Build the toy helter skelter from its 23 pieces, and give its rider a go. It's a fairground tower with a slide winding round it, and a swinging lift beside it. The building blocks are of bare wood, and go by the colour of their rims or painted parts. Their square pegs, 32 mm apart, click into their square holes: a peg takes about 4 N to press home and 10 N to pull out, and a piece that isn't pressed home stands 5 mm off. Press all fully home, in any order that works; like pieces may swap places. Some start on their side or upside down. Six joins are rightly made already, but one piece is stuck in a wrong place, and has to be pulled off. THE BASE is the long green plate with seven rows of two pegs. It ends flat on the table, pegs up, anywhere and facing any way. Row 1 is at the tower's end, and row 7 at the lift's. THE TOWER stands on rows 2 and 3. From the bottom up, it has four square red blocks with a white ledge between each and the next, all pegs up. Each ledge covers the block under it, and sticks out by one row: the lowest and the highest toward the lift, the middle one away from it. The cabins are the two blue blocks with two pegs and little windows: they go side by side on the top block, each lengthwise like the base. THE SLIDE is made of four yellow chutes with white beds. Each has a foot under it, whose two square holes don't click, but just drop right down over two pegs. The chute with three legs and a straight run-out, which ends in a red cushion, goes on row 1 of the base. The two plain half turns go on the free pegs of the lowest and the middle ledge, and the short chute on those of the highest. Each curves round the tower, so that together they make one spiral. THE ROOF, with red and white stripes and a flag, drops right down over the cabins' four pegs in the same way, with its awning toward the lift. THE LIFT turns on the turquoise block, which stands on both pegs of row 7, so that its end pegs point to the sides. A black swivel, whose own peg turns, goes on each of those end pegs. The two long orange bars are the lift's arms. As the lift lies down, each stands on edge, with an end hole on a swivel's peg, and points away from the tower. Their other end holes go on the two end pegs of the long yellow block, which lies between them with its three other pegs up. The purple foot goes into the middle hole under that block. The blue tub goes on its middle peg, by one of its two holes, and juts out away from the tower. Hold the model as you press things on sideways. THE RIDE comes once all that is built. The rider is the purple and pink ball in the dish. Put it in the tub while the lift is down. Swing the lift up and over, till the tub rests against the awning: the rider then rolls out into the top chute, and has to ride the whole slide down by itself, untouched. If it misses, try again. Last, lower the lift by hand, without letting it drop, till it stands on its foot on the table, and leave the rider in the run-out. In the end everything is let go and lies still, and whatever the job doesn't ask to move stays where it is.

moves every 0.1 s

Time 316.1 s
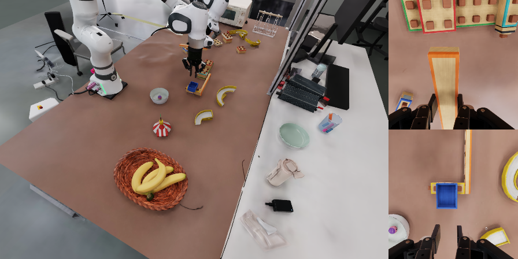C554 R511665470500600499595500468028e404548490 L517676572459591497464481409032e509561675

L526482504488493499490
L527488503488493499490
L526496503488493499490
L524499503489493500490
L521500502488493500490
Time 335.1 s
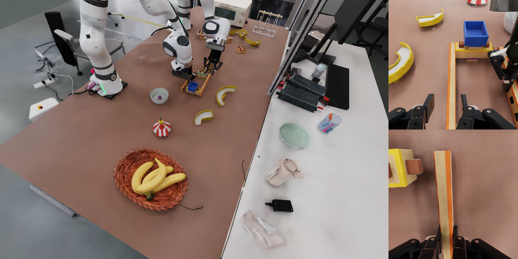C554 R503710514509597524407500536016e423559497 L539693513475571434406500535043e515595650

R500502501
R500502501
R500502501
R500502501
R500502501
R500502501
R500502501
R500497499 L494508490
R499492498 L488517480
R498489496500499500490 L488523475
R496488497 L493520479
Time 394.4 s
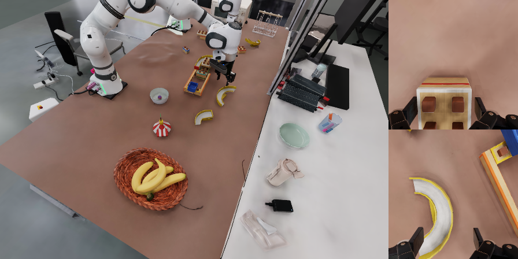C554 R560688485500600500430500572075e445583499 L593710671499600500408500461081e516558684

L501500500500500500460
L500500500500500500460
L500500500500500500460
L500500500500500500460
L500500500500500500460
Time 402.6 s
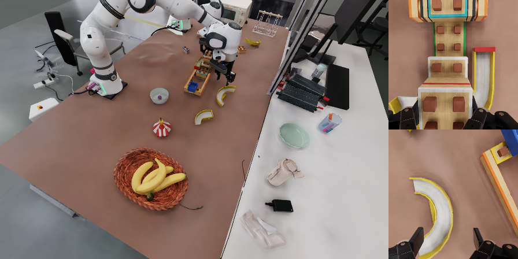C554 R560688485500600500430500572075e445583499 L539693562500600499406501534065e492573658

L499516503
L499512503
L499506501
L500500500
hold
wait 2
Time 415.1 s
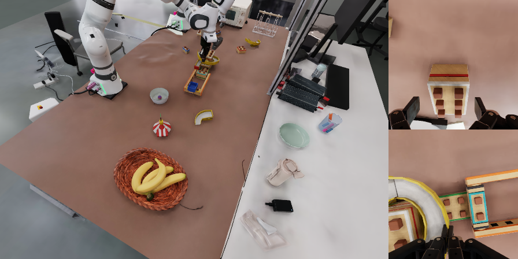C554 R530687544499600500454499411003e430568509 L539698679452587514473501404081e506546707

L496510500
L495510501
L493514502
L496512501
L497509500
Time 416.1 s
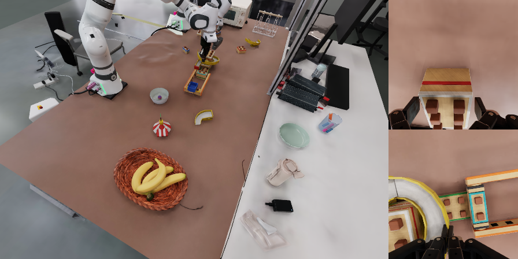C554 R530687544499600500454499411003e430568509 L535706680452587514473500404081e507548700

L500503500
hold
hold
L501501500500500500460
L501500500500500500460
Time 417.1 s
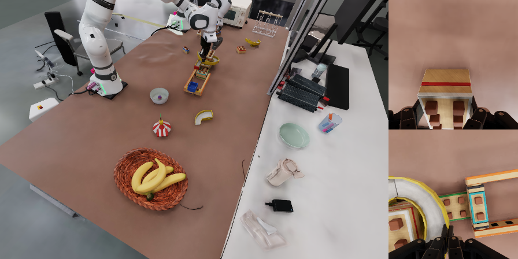C554 R530687544500600500454500411004e430568509 L535706680452587514473500404064e507548701

R500500500500500499511 L500473488500497499490
R500500500500500500509 L500462484500496499490
L500475493
L499483489501496499490
L500482479502493497490
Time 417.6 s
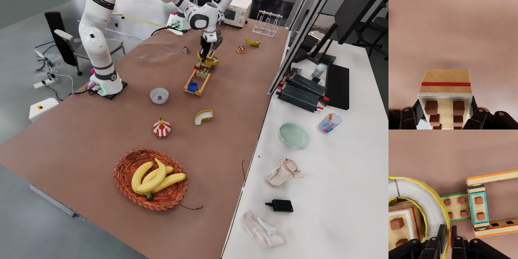C554 R530687544500600500454500411014e429568509 L536693672453588510481501402064e504545715

L500473470501492497490
L499481483501495498490
R498480495 L500478477501492498490
R496459491 L500469464501488497490
R490450481 L500461451500486496490
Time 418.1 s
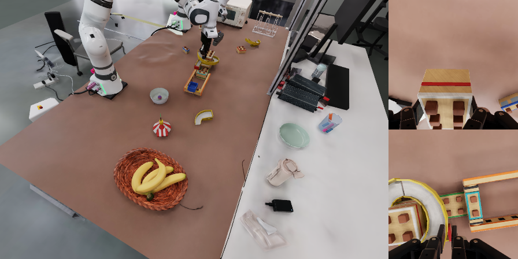C554 R530676542500600500454500411014e426564507 L536679656457590502498502400064e501544722

R486459474 L499465453501486497490
R487481474 L499479459501488498490
R490488479 L500486463501490498490
R490490483 L500491467501491499490
R493492488 L500493477500494499490
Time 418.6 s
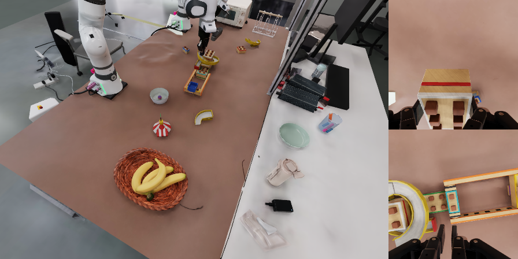C554 R525666531500600500454500411014e418556500 L537670636461592495518502402064e500544719

R493495487 L500495476500494499490
R493498485 L501497470500492499490
R491498481 L500497461500491498490
R494497487 L500498473500494499490
R494499490 L501498476499494500490
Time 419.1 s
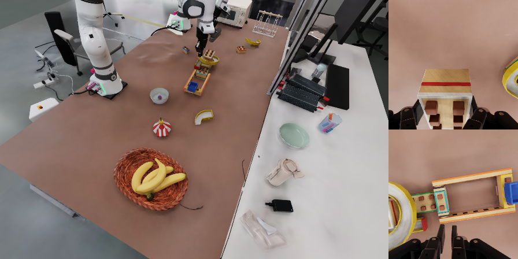C554 R522665524499600500454500411014e414553497 L537669622464593490530501405064e500545710

R495501489 L501498472499492500490
R493500484 L501500462500491499490
R495498488 L499501472501494499490
R495499491 L501499475500494500490
R495500491 L501497471499491500490
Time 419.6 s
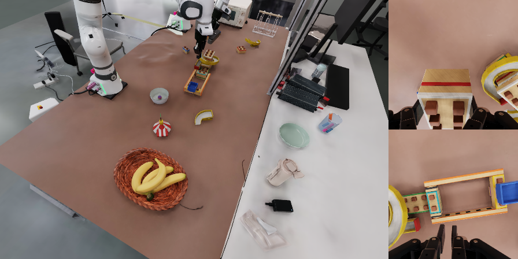C554 R519665519499600500454500411014e412552495 L538669609466593485541501409064e500546702

R494500487 L500498462499490499490
R496499491 L499501474500494499490
R496500492 L501499476500494500490
R495500491 L502497472499490501490
R495499488 L501498468499491500490
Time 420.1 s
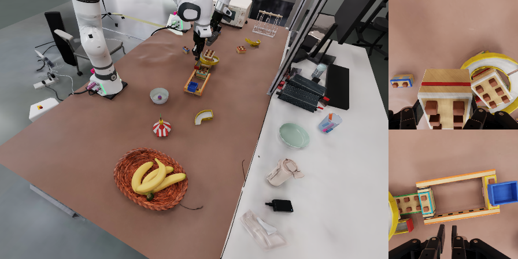C554 R517665513499600500454500411014e410551493 L539669592469593478556499417064e499549693

R495499488 L499501467499490500490
R495500489 L501499466498487500490
R496500492 L500498476499491500490
R496499492 L499500478499491501490
R496499491 L501498475498487502490
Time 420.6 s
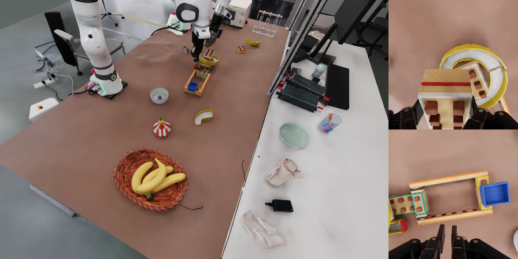C554 R515665508499600500454500411014e408549492 L539669578473592471571498430064e498552685

R495500489 L501498470497486501490
R496499490 L498500472498486501490
R497500495 L500499476498486502490
L501499479497486502490
L500500488498492501490
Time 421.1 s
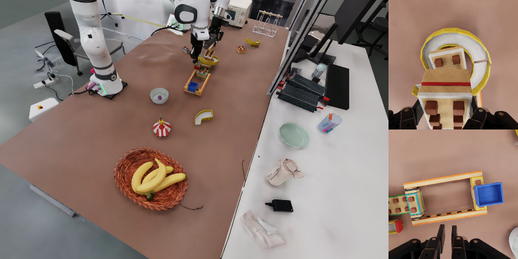C554 R513665505499600500454500411014e406549491 L540670566479590461586498449064e497555680

L499500489498492502490
L500499489498489503490
L501500489498492501490
L498502491498494501490
L500501492498493502490
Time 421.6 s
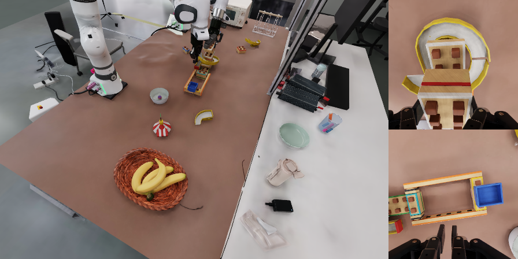C554 R514665505500600500454500411014e406549491 L540670562482588456592499461064e496556678

L500502493498494502490
L499502495499497501490
L500502497
L501503499
L500505499
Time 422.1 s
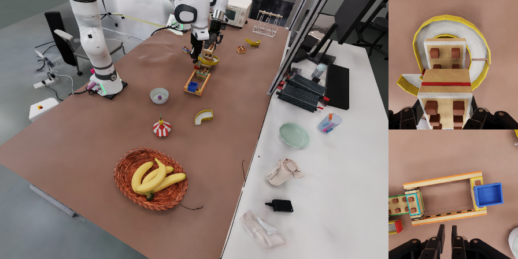C554 R513665505500600500454500411014e406549491 L540673560483587454594500466064e496557676

L499503498
L499499498
L500497499
L500497499
L499497499
L499497499
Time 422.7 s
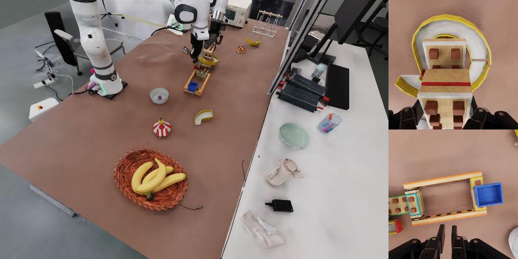C554 R513665505500600500454500411014e406549491 L540673560483587454594500466064e496557676

hold
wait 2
L499501502
L497503503500499500490
L498504502
L499504500
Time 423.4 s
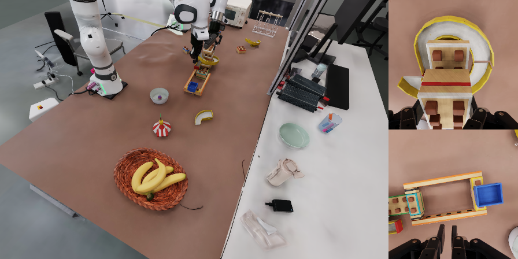C554 R513665505500600500454500411014e406549491 L539674561483587454594501467064e496557676

L500504499
L501505499
L501505499
L501504498
L501505499
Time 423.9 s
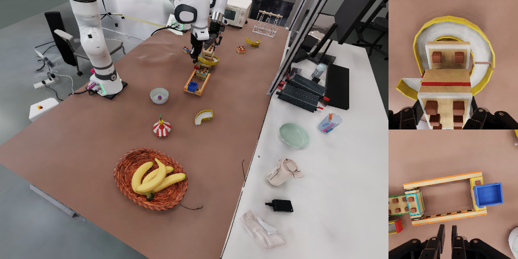C554 R513665505500600500454500411014e406549491 L539675561483587453594500467064e496558675

L501507499
L500510501
L500511502
L499512503
L499514504
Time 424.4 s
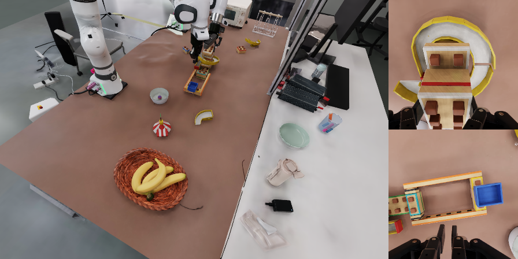C554 R513665505500600500454500411014e406549491 L539677561483586452594500467064e496558675

L499516505
L499518505
L499516505
L499514506
L499507503
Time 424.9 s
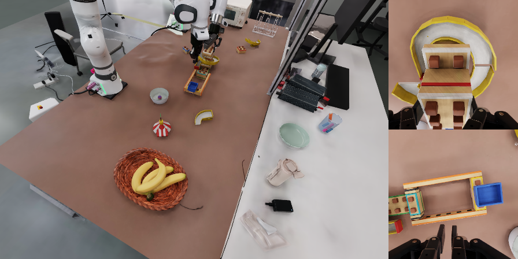C554 R513665505500600500454500411014e406549491 L539678560483586452595500467064e497559674

L500501500
hold
hold
hold
hold
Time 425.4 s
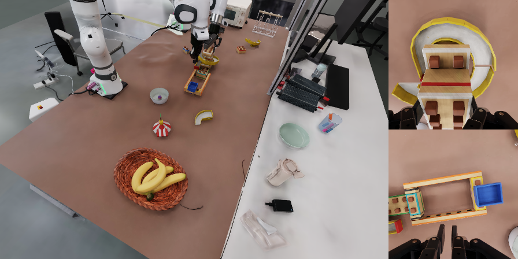C554 R513665505500600500454500411014e406549491 L539678560484587453594500467064e497559674

L500501500500500500514
L500501500500500500511
L500501500500500500511
L501500500500500500505
L505479510
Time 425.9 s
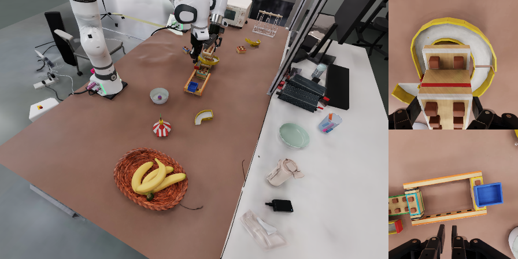C554 R513665505500600500454500411014e406549491 L539678561484587453594500467076e496558675

L508459521
L506444524
L503445519
L500473507
L500494502
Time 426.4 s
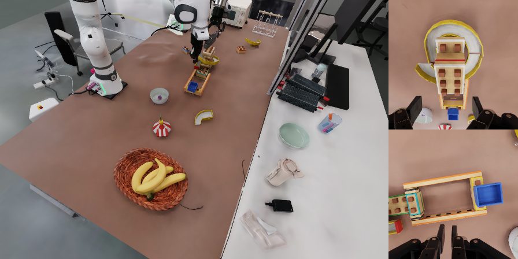C554 R513665505500600500454500411014e406549491 L542656568483587453594501467076e497550690

L501507501
hold
L500498500
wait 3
Le500500500
L501500500500501499500e500500500
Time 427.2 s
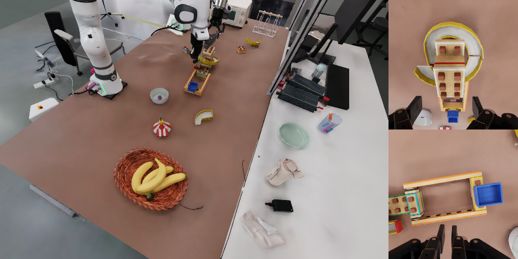C554 R513665505500600500454500411014e406549491 L542657568483587453594500467076e497550689

L503500500500503498500e501500499
L505501500500504497500e501501499
L507501500500505496500e502501497
L508502499500507495500e502502496
L510502499499508495500e502502495
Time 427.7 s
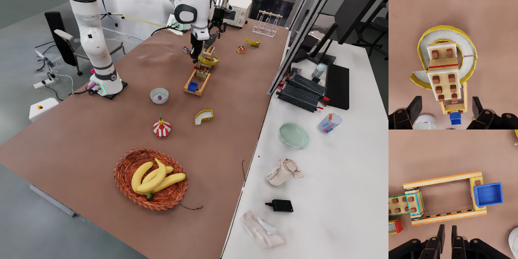C554 R513665505500600500454500411014e406549491 L545657568485588454590493458076e497550689

L512502499499509494500e503503495
L512502500500510494500e504503495
L513503500500512493500e504503494
L515503500500513492500e505504494
L517504501500513492500e505504494
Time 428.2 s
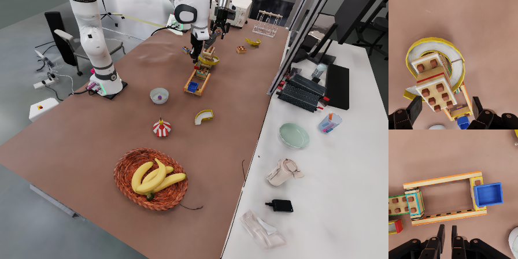C554 R513665505500600500454500411014e406549491 L552659569488589456578481440076e499552687

L517503501500514491500e506504494
L519504501500516491500e506504493
L519505502500517491500e507505493
L521505502501517491500e508505493
L522505503501518490500e509505494
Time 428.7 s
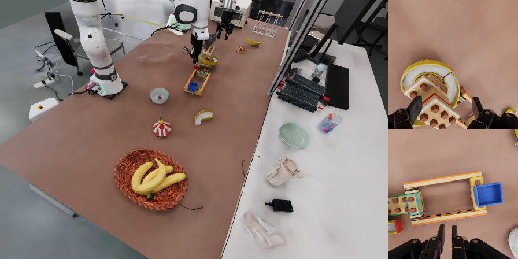C554 R513665505500600500454500411014e406549491 L562661571491591459552470420076e503554684

L522505503501519490500e509505494
L523506504500520490500e509505494
L524506505501520490500e510506494
L524506506501521490500e510506494
L525506506502522490500e511506495
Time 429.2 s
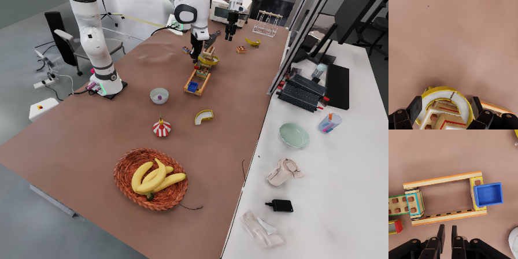C554 R513665505500600500454500411014e406549491 L574663574494593464512465407076e507556682

L526507507501522490500e512507495
L527507508502522490500e513507495
L526507510502523491500e513507496
L526507510503523491500e514507496
L528508511502524491500e514508496
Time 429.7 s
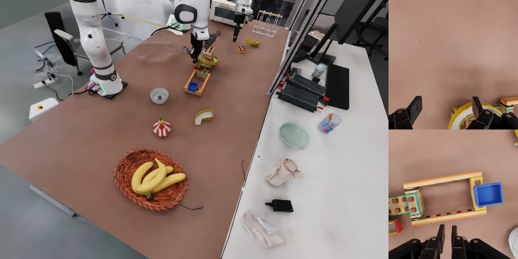C554 R513665505500600500454500411014e406549491 L588667580497595469466470411076e514559680

L528509512502524491500e514508497
L527509513503524492500e515508498
L528508514503524492500e516508499
L528507514503525492500e516509499
L528508516503525493500e516509499
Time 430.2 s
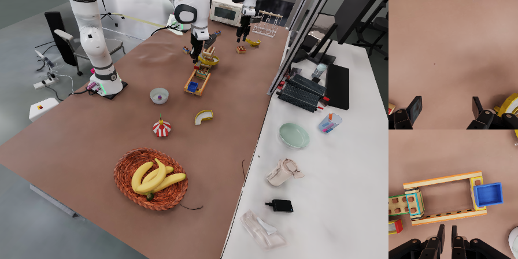C554 R513665505500600500454500411014e406549491 L603671588499597475426482436076e521563679

L527509517503524494500e516509500
L528509518503524494500e517509501
L527509519503524494500e517509502
L526508519504524494500e516509502
L526508519504524495500e516510502
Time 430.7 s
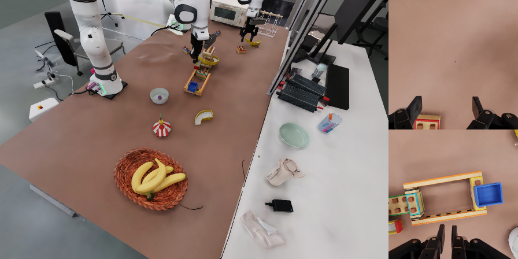C554 R513665505500600500454500411014e406549491 L616676598500598481403495475076e529567681

L527508520503524496500e517510503
L526509521503524496500e517510504
L525508523503523496500e516509505
L523508522503522497500e515509506
L524507523503522497500e515510506
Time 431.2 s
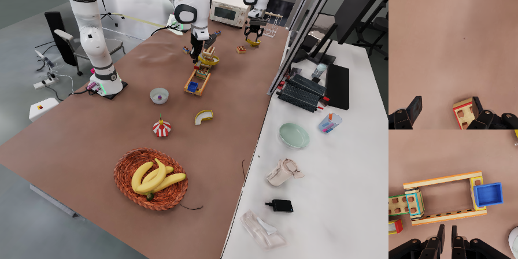C554 R513665505500600500454500411014e406549491 L628679609500599485401502514076e536571683

L524508524504522497500e516510506
L522507523503521498500e514509506
L521506523503521498500e514509507
L521506524503520498500e514509508
L519507523503519498500e513509508
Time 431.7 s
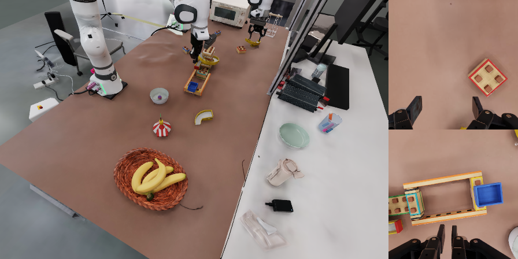C554 R513665505500600500454500411014e406549491 L640683623500600492416505555076e543575687

L519507522503518499500e512509507
L518506522503517499500e512509507
L517505522502517500500e511508508
L515504521502516500500e510507508
L515505521502514500500e509507507
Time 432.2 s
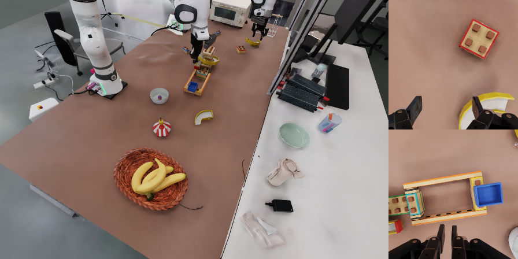C554 R513665505500600500454500411014e406549491 L649686635500600495438503578076e548579691

L514505519502514499500e508507507
L512505518502513500500e508506507
L511504518502511500500e507506507
L511503516502511500500e507506506
L509503514501510500500e506505505
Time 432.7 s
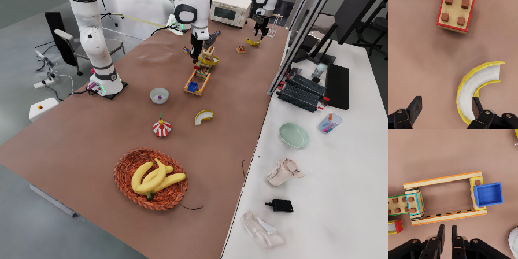C554 R513665505500600500454500411014e406549491 L654687645500600498457501590076e552581695

L508503512501508500500e505505505
L507503511501507500500e505504504
L506502509501506500500e504504503
L504502507501504500500e503504503
L503501506501503500500e503503502
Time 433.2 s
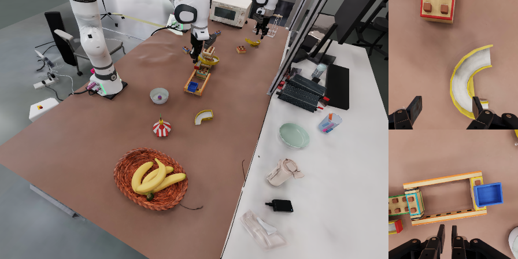C554 R513665505500600500454500411014e406549491 L657688649500600499466501594076e553582697

L502501503e502503501
Le502503500
hold
hold
hold
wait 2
